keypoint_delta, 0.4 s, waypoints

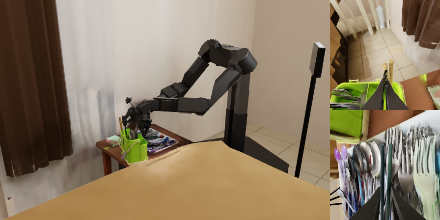R -134 825 1796, 3 75 -66, -45 60 67, 16. L -233 656 1600, -77 46 -44, -42 15 89, 2. Camera 868, 0 34 94, 100 0 0

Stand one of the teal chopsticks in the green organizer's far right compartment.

R505510498499504503504498497 L501532497507508496504510504
